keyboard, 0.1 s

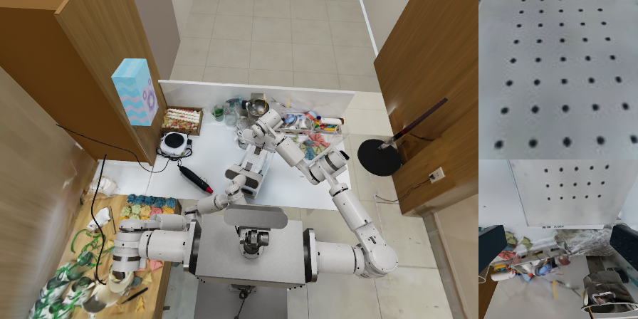R 126 1069 676, 15 92 36, -91 -1 41, 94. L 73 1139 590, 29 70 65, 92 -1 -40, 91. Camera 1315, 1 87 49, 100 -1 0

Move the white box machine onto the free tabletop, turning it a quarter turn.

R> d15 r4 s5 e2 L> a16 r3 w1 q2 x40
